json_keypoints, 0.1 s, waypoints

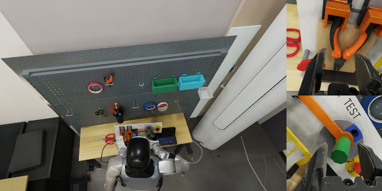R 275 -53 203, 87 34 -36, 50 -57 66, 39. L 223 140 171, 81 8 -58, 11 -99 1, 40. Camera -149 -17 1328, 57 2 -82, 4 -100 0
{"right": {"points": [171.0, -94.2, 246.4, 260.3, -36.4, 183.6, 289.7, -69.9, 222.5]}, "left": {"points": [125.6, 130.4, 240.5, 226.0, 110.7, 171.2, 219.7, 170.1, 170.9]}}

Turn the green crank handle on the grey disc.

{"right": {"points": [170.9, -94.1, 247.0, 260.1, -36.0, 184.0, 289.9, -70.0, 223.4]}, "left": {"points": [125.3, 127.4, 239.9, 224.9, 106.1, 169.8, 219.0, 165.3, 168.7]}}
